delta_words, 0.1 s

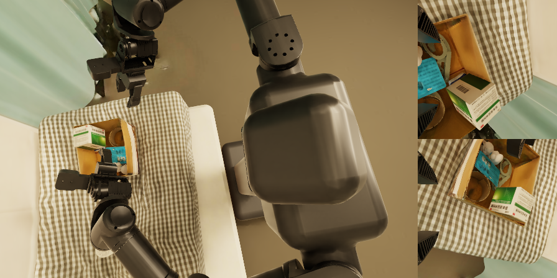R -285 725 312, -42 87 -27, -53 0 85, 61. L -385 790 94, -53 74 42, 29 -31 90, 79. Camera 953, 0 97 22, 100 0 0

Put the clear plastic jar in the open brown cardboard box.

R right 0 open 1 L left 1 up 4 near 29 tipnear 2 cw 2 tipleft 1 close 1
